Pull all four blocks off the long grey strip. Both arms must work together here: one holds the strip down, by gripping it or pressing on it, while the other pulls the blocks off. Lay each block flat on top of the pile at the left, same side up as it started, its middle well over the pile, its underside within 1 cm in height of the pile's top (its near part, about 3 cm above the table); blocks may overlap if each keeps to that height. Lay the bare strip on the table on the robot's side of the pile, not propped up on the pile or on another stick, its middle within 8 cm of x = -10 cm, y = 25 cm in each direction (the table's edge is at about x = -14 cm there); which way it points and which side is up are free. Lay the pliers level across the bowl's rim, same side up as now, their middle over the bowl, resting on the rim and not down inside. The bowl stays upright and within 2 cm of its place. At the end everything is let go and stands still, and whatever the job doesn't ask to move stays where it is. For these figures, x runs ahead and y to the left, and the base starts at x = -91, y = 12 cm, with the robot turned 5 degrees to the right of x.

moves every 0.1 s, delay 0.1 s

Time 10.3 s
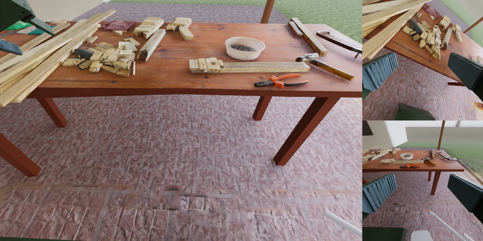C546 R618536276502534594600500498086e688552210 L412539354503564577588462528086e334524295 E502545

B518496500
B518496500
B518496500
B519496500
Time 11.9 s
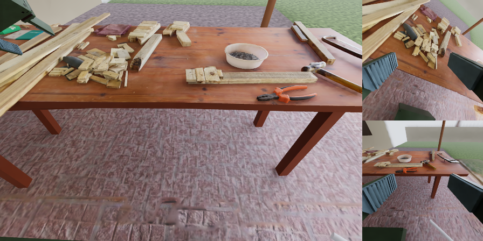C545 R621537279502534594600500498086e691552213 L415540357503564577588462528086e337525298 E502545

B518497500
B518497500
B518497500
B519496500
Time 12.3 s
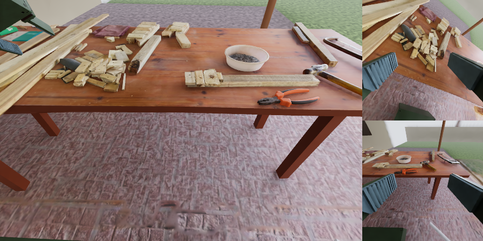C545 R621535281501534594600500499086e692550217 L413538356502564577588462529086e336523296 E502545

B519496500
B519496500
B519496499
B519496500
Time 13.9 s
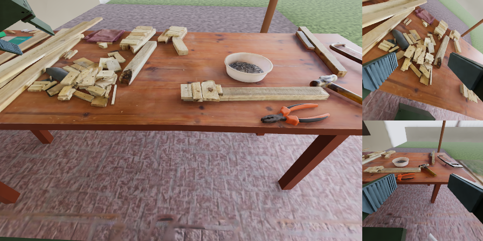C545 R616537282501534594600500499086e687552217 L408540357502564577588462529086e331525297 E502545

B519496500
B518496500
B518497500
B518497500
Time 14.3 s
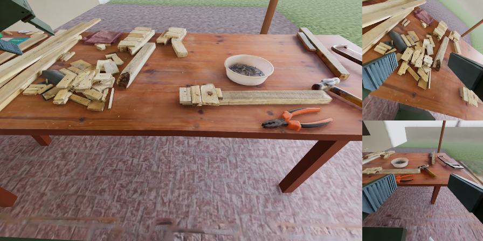C546 R619538278502534594600500498086e689553213 L412540355503564577588462529086e335525296 E502545

B519497500
B519496500
B519496500
B519496500
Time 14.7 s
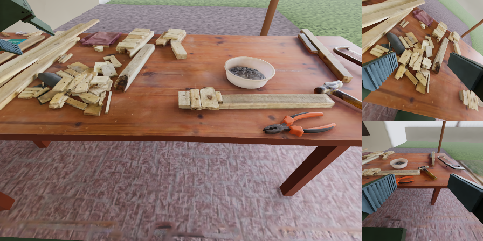C546 R618541278502534594600500497086e687556212 L412544357503564577588462528086e334529298 E502545

B519496500
B518496500
B518496500
B518496500
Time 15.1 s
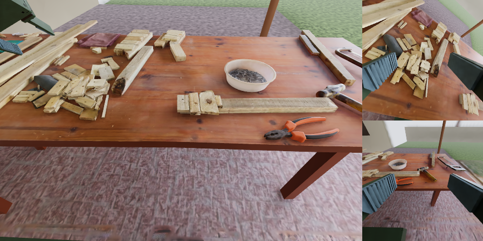C546 R620538277502534594600500498086e690553211 L414540355503564577588462528086e336526296 E502545

B519496500
B519497500
B519497500
B519497500
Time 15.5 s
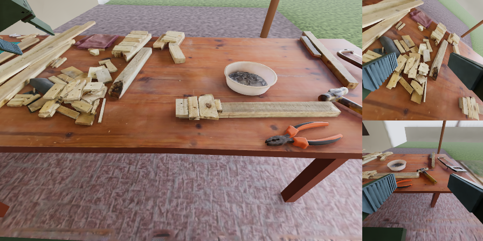C545 R619537277502534594600500498086e689552212 L413540355503564577588462528086e335525296 E502545

B519496500
B519496500
B519496500
B518496500
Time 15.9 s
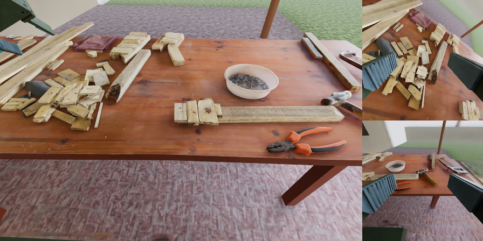C545 R620542281502534594600500498086e690557216 L413545358503564577588462529086e336530299 E502545

B518496500
B518496500
B518496500
B519496500
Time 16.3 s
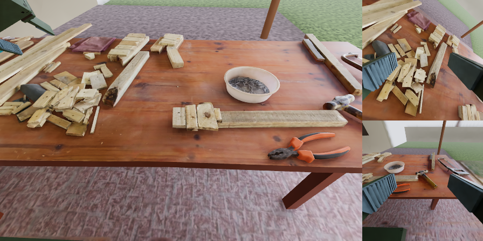C545 R622537279501534594600500499086e693552214 L415539355502564577588462529086e338525295 E502545

B519497500
B519497500
B519497500
B519496500
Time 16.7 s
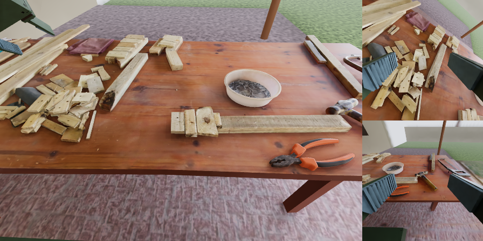C545 R619536279502534594600500498086e690551214 L413539356503564577588462529086e335524297 E502545

B519496500
B514497500
B509498500
hold
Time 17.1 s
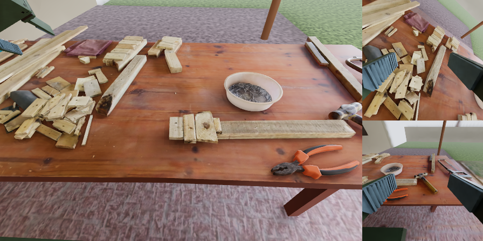C545 R617536279501534594600500499086e688551214 L410538354502564577588462529086e333524295 E502545

hold
hold
hold
R496501504499497499480 L500500499499503501478
R492503507498494498480 L500502498498505503478
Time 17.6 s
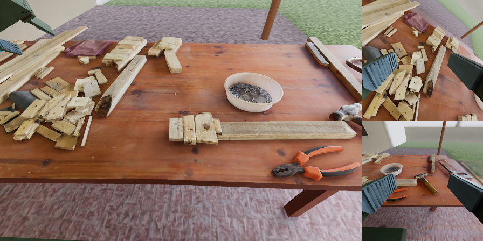C545 R617536279500534594600499500079e688551214 L410538354503564577588463528078e332524294 E502545

R483506514495488495494 L501505497497511505493
R475508520492482492500 L502508496495517508500
R468512527489476491500 L501511494492522511500
R462515532487471489500 L502513492491527513500
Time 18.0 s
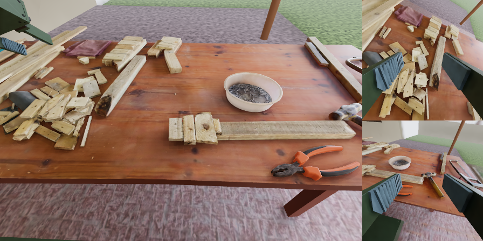C545 R608539286483543589597490523068e688551216 L411541352511570571596475510065e330527292 E502545

R460516534486470489500 L503515492491529513500
R460517534485471488500 L503516491490530514500
R460517534485471488500 L502516491489530514500
R461518534485470488500 L502516491489530514500
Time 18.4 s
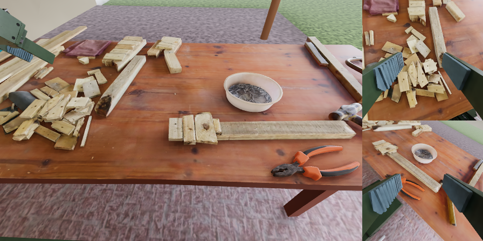C546 R592546301457564564573482566068e686536217 L414550351524583551594494466065e330533296 E502545

R460519533485470487500 L503515491490531515500
R459518533486470487500 L503515491490531515500
R460519532485470487500 L503516490490531515500
R460520530485470487500 L503515490490531515500
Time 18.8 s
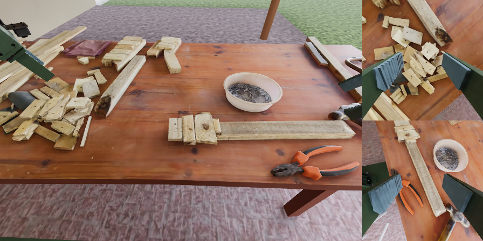C546 R575553315450582527531488594068e673505242 L415556347522594526566506425065e335533302 E502545

R458525523489478490500 L502514491490529515500
R457531516492486494500 L502514492490528514500
R464530508496492497500 L502512494492524512500
R472529502 L502509495494519509500
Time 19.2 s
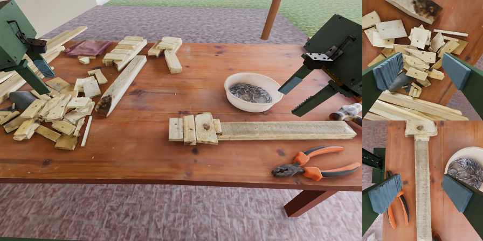C545 R555562324457590500500500600068e654493273 L413560341507600506527504404065e342529307 E502545

R482519499 L501506496496512506500
R489511500 L500504498498507504500e504491500
R495505500 L500501499499503502500e501491497
hold
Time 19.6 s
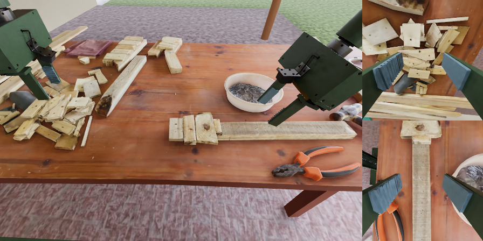C545 R548569324457590499499500600068e649493280 L414563340499600500511500401065e347527310 E502545

hold
hold
R499505500 L506500499
R498510499 L512500498
R498520499 L525500496500501500500
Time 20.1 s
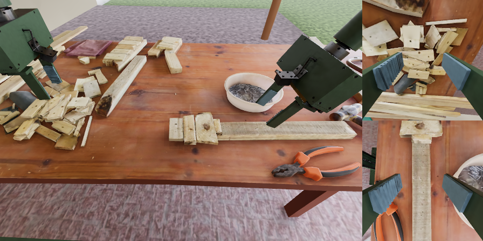C545 R548570324457590499499500600068e648493281 L416563340499600500511500401065e348525311 E502545

R497529499 L536500495
R498528499 L548501493500502500500
R500523500 L556501491e540481516
R501516500 L559501491500502500500e546480515
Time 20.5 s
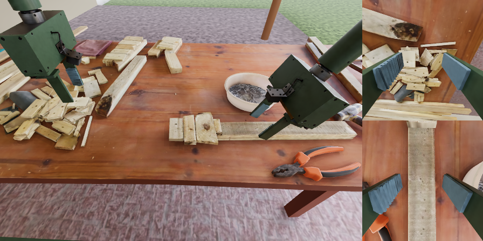C545 R547581324457590499499500600068e648496284 L433563337499600500509500400065e360521316 E502545

R500510500 L560500491
R500504500 L560501490500502500500
L560501490
L560501491500502501500
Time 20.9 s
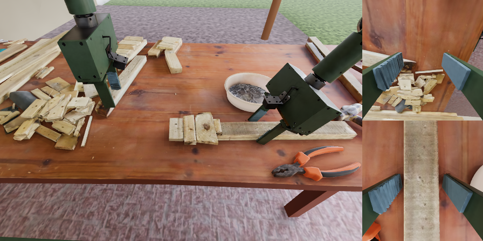C545 R547585324457590499499500600068e648497286 L459564334500600500507500400065e381514322 E502545

L561501491
L561501490500502500500
L560502490e558498501
L560502490500502500500e560500497
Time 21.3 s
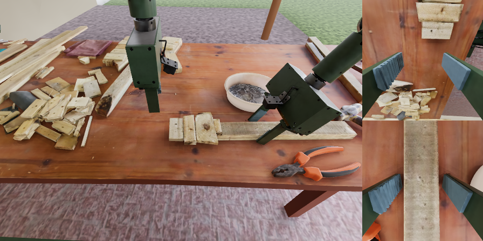C545 R547585324457590499499500600068e648497286 L485564330499600500505500400065e405510323 E502545

L561502490
L560502490500502500500
L559501490
L544512492
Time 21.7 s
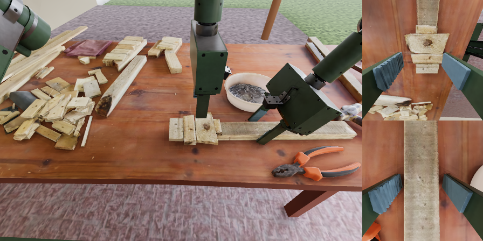C545 R547585324457590499499500600068e648497286 L511564326500600499503499400065e429510321 E502545

L530524494500501501500
L514521497
L503515498
L500507500
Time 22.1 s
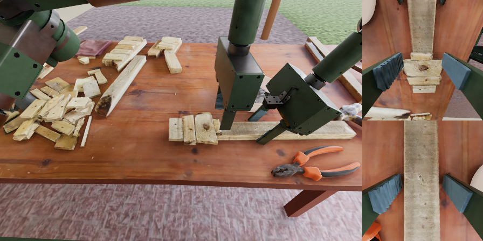C546 R549587325457590500500500600068e650499285 L525574325499600500501500400065e444515320 E502545

hold
hold
hold
R500500500500500500460 L500501500
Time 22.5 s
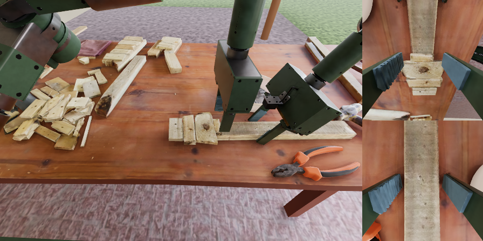C546 R549587325457590500500500600068e650499285 L524575325499600500501500400065e443515320 E502545

R500500500500500499460 L500503500
R500500500500500500460 L500507501
R500500500500500500460 L501510501
R500500500500500500460 L501510500
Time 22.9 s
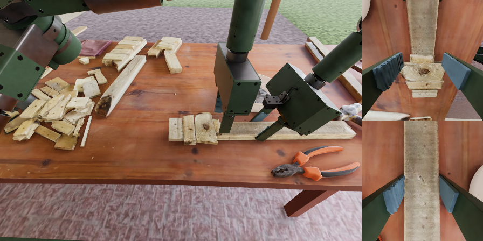C546 R549587325457590500500500600048e650499286 L525577326499600500501500400065e443516321 E502545

R500500500500500500460 L500509500
R500501500 L500508500
R500502500 L500508500
R500502500 L500506500
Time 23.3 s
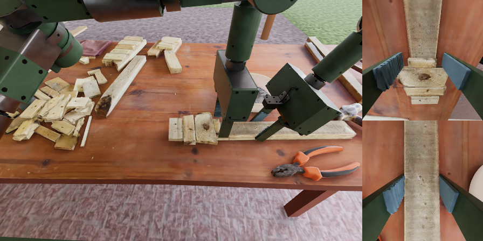C546 R549587325457590500500500600048e650499285 L525581326499600500501500400065e443518322 E502545

R500503500 L500504500e498496499
R500502500 L500502500e498495499
hold
hold
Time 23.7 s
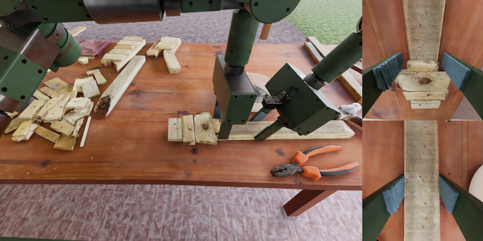C546 R549587325457590500499500600048e650499286 L525583326499600500501500400065e443518322 E502545

hold
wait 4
L499500500500500499460
L498500499500500499460
L498500500500500500460
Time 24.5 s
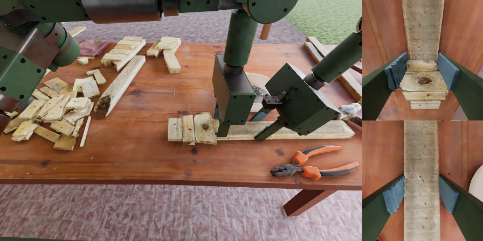C546 R549587325457590500499500600048e650499286 L525583326500600500501500400048e442518322 E502545

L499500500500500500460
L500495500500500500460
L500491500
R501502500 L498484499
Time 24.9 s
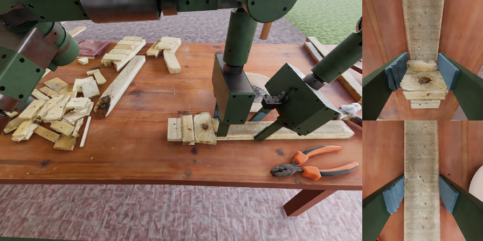C546 R548587325456590500499500600048e650499286 L524582326499600500501500400048e442517322 E502545

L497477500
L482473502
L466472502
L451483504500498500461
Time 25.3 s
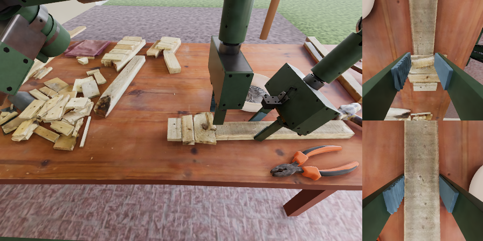C546 R548587325456590500499500600048e650499286 L521573326499600500501500400039e439513321 E502545

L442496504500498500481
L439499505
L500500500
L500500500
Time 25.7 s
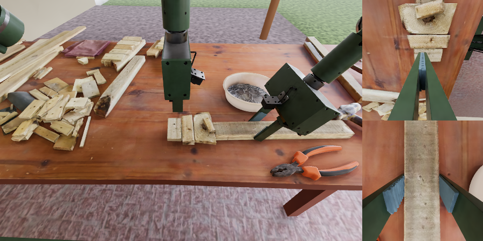C546 R548587325457590500499500600048e650499286 L499569328499600500502500400000e417511325 E502545

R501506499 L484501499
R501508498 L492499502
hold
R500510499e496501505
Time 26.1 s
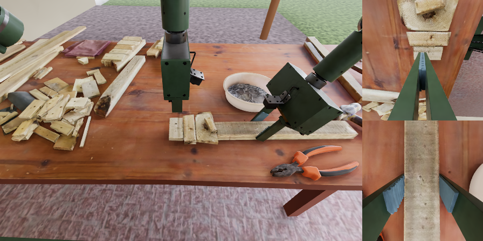C546 R549587325457590499500501600048e650500285 L497569327499600499502499400000e416511325 E502545

R499511498e496501505
R499503499
R498509498e496500504
R499502500
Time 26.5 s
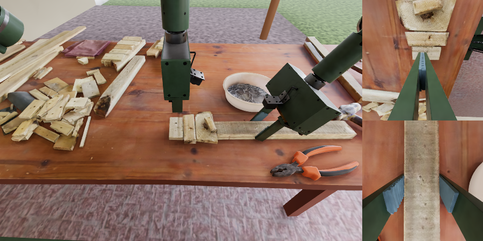C546 R550587325457590500500500600048e650500286 L497569327499600499502499400000e416511325 E502545

R497510496e495500505
R499503498
hold
hold
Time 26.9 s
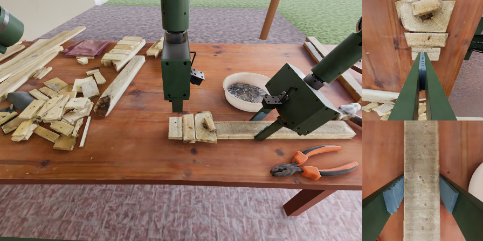C546 R549588326457590500500500600048e650500286 L498569327499600499502499400000e417511325 E502545

L506500499500499500540
L512501499500497500540
L526501498500493501540
L538502497500489501532
L539511495500489500515
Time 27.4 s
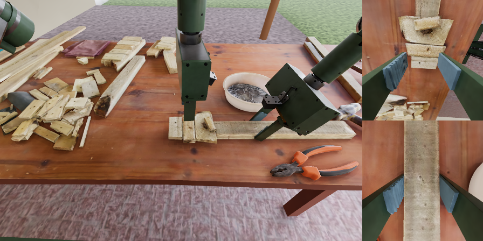C546 R549588326457590500500500600048e650500286 L506570327499600499511499401057e424510324 E502545

L536518496500490500500
L520520498500495500500
L506519499
L501515500
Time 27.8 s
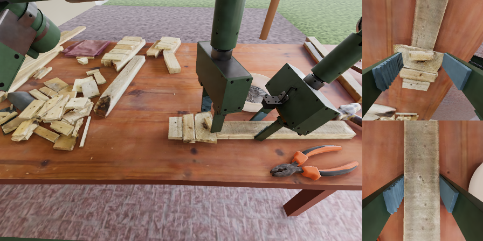C546 R549588326457590500500500600048e650500286 L518577325499600499522499402066e436512322 E502545

L500511500
L500505500
hold
hold
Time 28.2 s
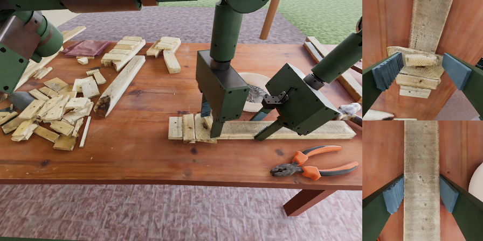C546 R549588326457590500500500600048e650500286 L518580325499600499522499402066e436514323 E502545

hold
L500500500500499500460
L500500500501499500460
L500500500501500500460
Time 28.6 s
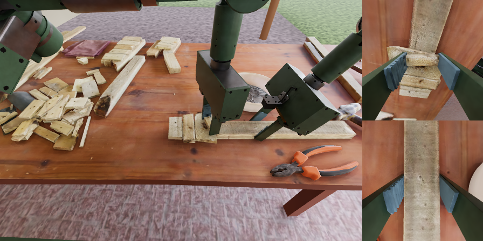C546 R549588326457590500500500600048e650500286 L518580326499600499523500403049e436514323 E502545

L500500500500500500460
L500495500500499500460
L500490500500499500460
L495479500
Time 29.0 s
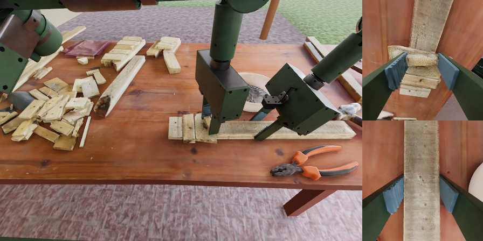C546 R549588326457590500500500600048e650500286 L518579326499600500523500403048e435513322 E502545

L490471500
L469477502500502500490
L449486503
L441494505501502500490
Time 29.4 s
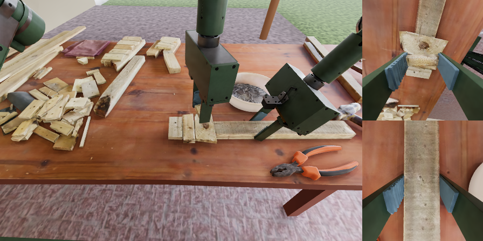C546 R549588326457590500500500600048e650500286 L511570326499600499522500402048e430509322 E502545

L438498505501503500490
L437499505
L438499505500502499490
L438499504500503499490e440517501
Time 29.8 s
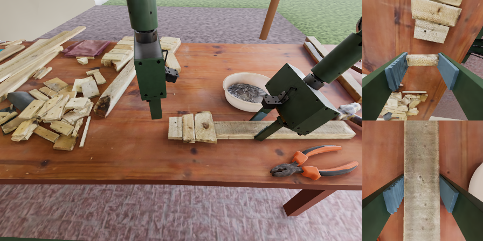C546 R549588326457590500500500600048e650500286 L481569328499600500517500402048e401511325 E502545

L438500504e442519498
L438500505500502500490
L438500505
L438500504500502500490
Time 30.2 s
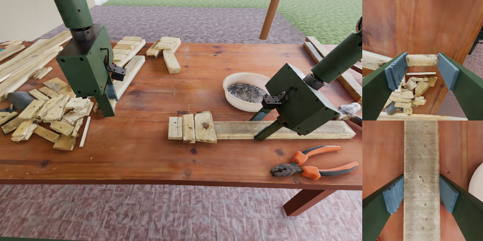C546 R549588326457590500500500600048e650500286 L454569330499600500513500401048e376518323 E502545

L437500504
L444508503500501500490
L451516503500502499490
L471522502
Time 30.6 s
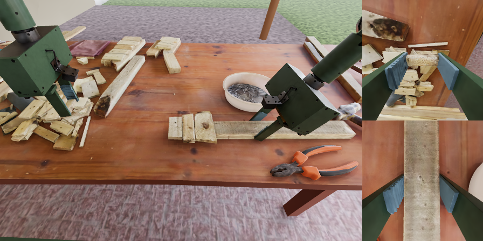C546 R549588326457590500500500600048e650500286 L432570331499600500510500401048e356526317 E502545

L489525501
L497519500
L500512500
L501506500
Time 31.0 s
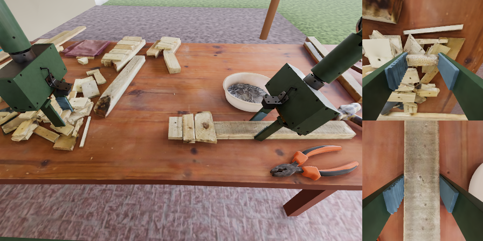C546 R549588326457590500500500600048e650500286 L424580332499600499509499400048e348534314 E502545

hold
hold
hold
L500500500500500500539
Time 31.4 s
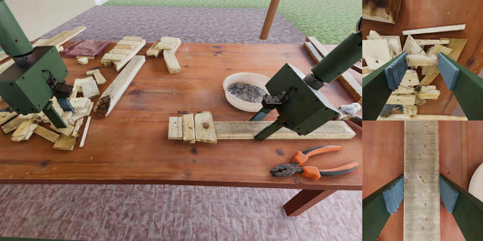C546 R549588326457590500500500600048e650500286 L424581332500600499509500400048e348534314 E502545

L500500500500500500539
L500499500500500500529
L500500500500500500509
hold
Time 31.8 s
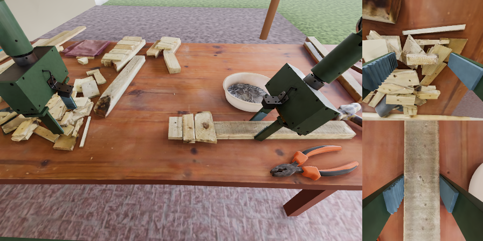C546 R549588326457590500500500600048e650500286 L424581332500600500509500400086e348534314 E502545

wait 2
L500494500
L500489500
L507480500
L514471499
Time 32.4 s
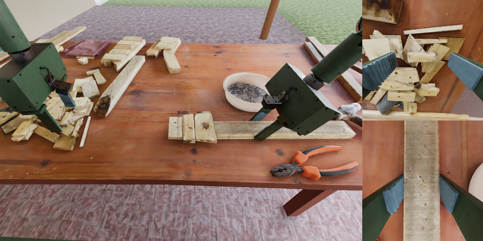C546 R549588326457590500500500600048e650500286 L424579332499600500509500400086e348533314 E502545

L533480497500501501500
L550492496500502501500
L556497495500503500500
L558499495500503500500
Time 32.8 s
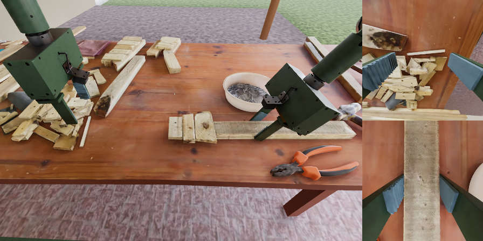C546 R549588326457590500500500600048e650500286 L440571330499600499507500400086e363524320 E502545

L558500495500503500500
L558501495500503500500
L558501495
L558501494500502501500
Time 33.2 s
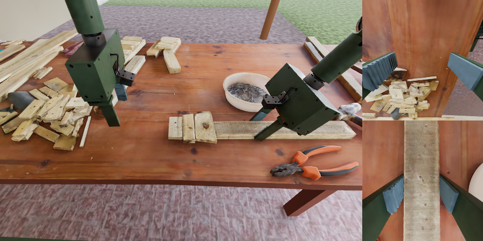C546 R549588326457590500500500600048e650500286 L466571328499600499504499400086e385518326 E502545

L558501494501503501500
L558502495501503500500e558499503
L545514496e544509505
L532526496499502501500
